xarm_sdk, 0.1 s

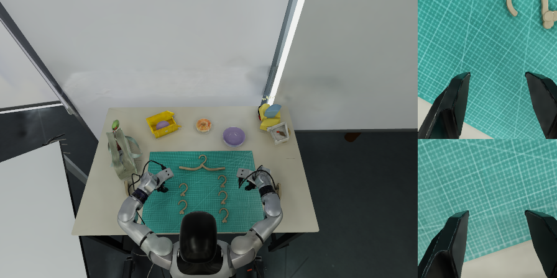R 345 -224 64, 8 27 -96, 95 -32 -1, 51. L 336 198 72, 18 -26 -95, -84 -54 -2, 51. Camera -107 -23 1179, 55 -1 -84, -1 -100 0
right.set_servo_cartesian([345.0, -224.2, 64.1, -179.4, -16.3, 71.1])
right.set_gripper_position(523)
left.set_servo_cartesian([336.4, 198.0, 72.4, -179.1, -18.3, -57.7])
left.set_gripper_position(531)

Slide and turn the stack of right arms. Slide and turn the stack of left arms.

right.set_servo_cartesian([322.6, -268.3, 71.3, -179.6, -7.3, 94.6])
right.set_gripper_position(531)
left.set_servo_cartesian([318.4, 255.9, 70.0, -180.4, -5.6, -84.1])
left.set_gripper_position(540)
